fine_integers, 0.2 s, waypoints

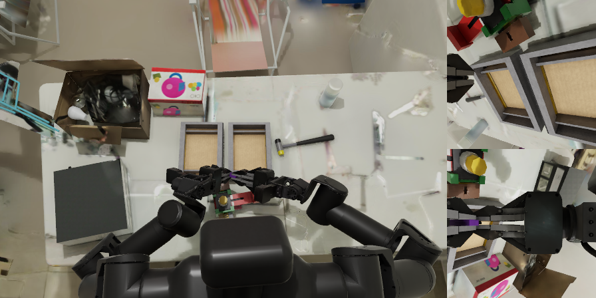R 336 -14 176, 35 84 -42, 86 -11 50, 8. L 347 21 165, 38 -53 -76, 86 -11 50, 6. Camera 36 23 1308, 33 0 -94, -3 -100 -1
33646,-1353,17594,-15379,-18659,-14746,790,34717,2065,16489,19315,14773,-330,562

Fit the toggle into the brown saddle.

33645,-1353,17594,-15378,-18649,-14758,0,34715,2067,16488,19252,14729,-349,1988
